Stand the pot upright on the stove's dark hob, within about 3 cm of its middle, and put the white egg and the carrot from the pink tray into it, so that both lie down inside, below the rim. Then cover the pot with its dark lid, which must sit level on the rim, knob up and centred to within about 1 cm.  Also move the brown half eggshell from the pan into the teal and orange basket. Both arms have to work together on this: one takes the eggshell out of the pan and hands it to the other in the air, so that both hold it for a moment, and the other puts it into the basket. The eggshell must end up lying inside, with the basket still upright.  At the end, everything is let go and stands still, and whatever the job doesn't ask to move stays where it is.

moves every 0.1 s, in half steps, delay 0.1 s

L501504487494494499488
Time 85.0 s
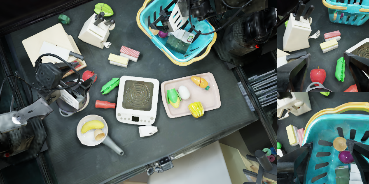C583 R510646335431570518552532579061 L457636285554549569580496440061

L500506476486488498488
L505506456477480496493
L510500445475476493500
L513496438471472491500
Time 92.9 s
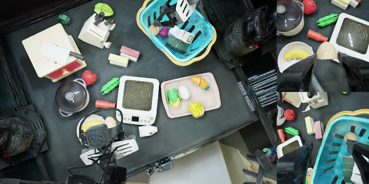C583 R510629326433574498539537584061 L477643242487574566596493527039

R485448447481480502500 L537462515520518509490
R484446438479476502500 L542458519523520513490
R485456447484478501500 L535462514519518511490
R486458443484476501500 L536462517520518509490
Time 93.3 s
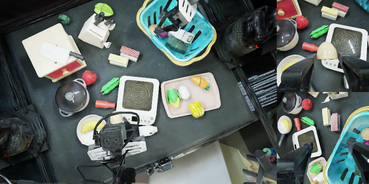C583 R508623316436574480527546584061 L482639246488564576599500516039

R485456432479472502500 L541458521522520510490
R487458441483476503500 L535462516518518508490
R487460437482476501500 L536460518520518509490
R487458428482472501500 L538456522523520513490
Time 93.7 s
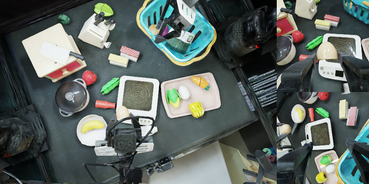C583 R507619306441572464516554582061 L487635250491554584600508506039

R487462437484476501500 L534460518520516509490
R487462432483474503500 L534460522520516509490
R488462426481470502500 L538456528524518511490
R490464436483476503500 L533458524519516507490
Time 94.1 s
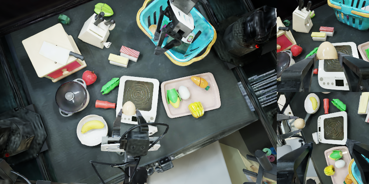C583 R505615294449569448505562578061 L492631254496543590598518496039

R490468440484478501500 L530458525517514506490
R488470444484478501500 L528460521517514506490
R490472445486478502500 L526462521517514506490
R493474453488482503500 L522466519514512504490
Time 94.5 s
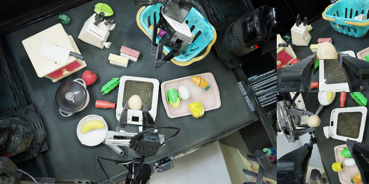C583 R504613283459565436496569572061 L496627258501533594596525490039

R494476469491490505500 L515472511508508502490
R495482478493492506500 L512474512510508502490
R493488481493492506500 L511474514509508504490
R494492480494492504500 L511474514509508504490
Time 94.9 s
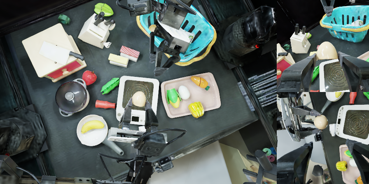C583 R504613278464562431492572569061 L499624260505527596595529486039

R494490480494494504500 L511474514509508504490
R496490480495494506500 L509474513510508502490
R495490482495494506500 L509474513510508502490
R494490484496494505500 L508474512510506502490
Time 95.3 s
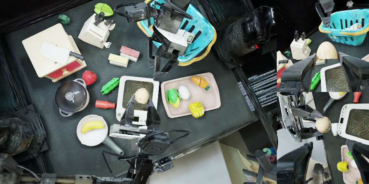C583 R503614276466561428489574567061 L500623262509523597593534484039

R496490489496496505500 L506476507506504501490
R497486492496498505500 L503478503
R498484495498498505500 L501482503
R498484495 L499484502
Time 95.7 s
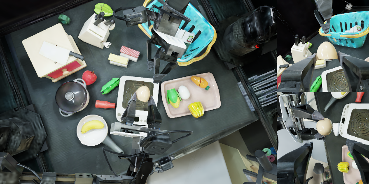C583 R503615274467560427488574566061 L501622264510520597592536483039

R498484495 L499484502
R498484495 L499482502
R497486497 L499482502
R497484497 L499482502
R497486497 L499482502
R497486497 L499482502
R497486497 L499482502
R497486497 L499482502
R497486497 L500484500
R499488497 L501488498
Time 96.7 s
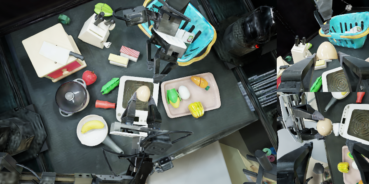C583 R503614274467559427488574566061 L501621264511520597591536482039

R499492497 L501494498
R500494500 L501494498
L501494498
L501494498
L501494498
L502494501
L500496500
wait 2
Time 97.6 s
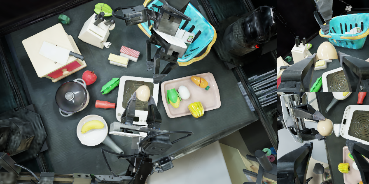C583 R503613274467559426487574565061 L501620264511520597592536482039

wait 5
R492510488
R487518474
R482524463
R481528460
R481530465
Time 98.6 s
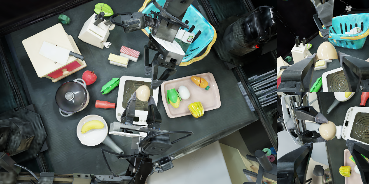C583 R501615270466558426486574565061 L501620264511520597592536482039

R481530469
R488522479
R488520483
R490520484
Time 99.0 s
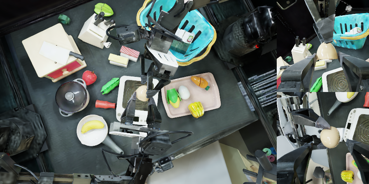C583 R498618265466558426486574565061 L501620264511520597592536482039

R490522482
R494516489
R493514490
R492516488
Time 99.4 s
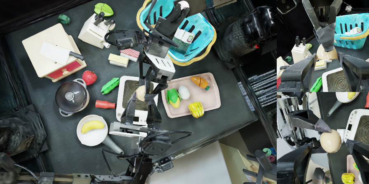C583 R497620263466558426486574565061 L501620264511520597592536482039

R491518485
R493518486
R495514491
R498510495
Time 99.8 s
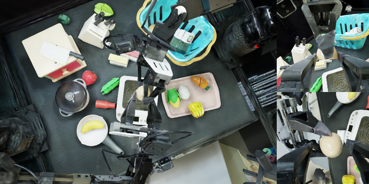C583 R496621261466558426486574565061 L501620264511520597592536482039

R497508497
R499508497
R499510497
R499508497
R499508497
R498508499
R498508499
R498508499
R498510499
R498510499
R500506500
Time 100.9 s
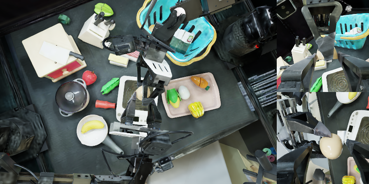C583 R496621261466558426486574565061 L501620264511520597592536482039

R500506500
R500506500
R500506500501500498460
R500506500501500498460
R500506500500500500460
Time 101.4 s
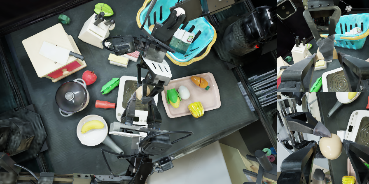C583 R496622261466559426486574565043 L501620264511520597592536482039

R501504498498500499462
R501504498498500499462
R501504498499500497462
R501504498
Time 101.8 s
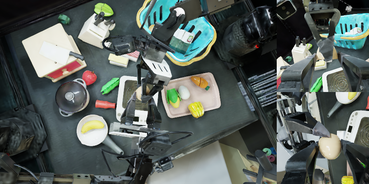C583 R496622261466559426486574566038 L501620264511520597592536483039

R501504498
R501504498
R501504498
R501504498 L502500501500500500524
R501504498 L502500501500500500524
R501504498 L500498500500500500520
hold
